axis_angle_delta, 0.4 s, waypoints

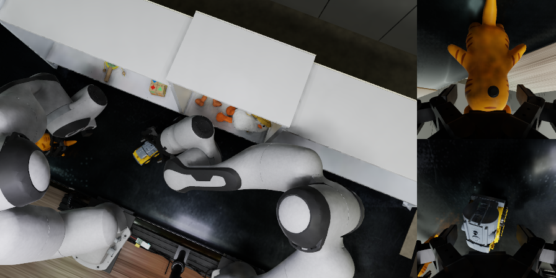R 292 207 57, -30 49 -82, -45 -83 -33, 85. L 170 541 106, -58 55 -60, -70 -72 1, 85. Camera 221 -42 1197, 16 7 -98, 40 -92 0

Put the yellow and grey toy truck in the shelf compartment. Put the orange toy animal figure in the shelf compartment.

right position: 0.6 0.9 -1.5; rotation: 0.99 -0.09 0.04 1.8; gripper: 8.1
left position: -0.4 0.3 -1.5; rotation: -0.41 -0.88 -0.23 1.6; gripper: 8.1
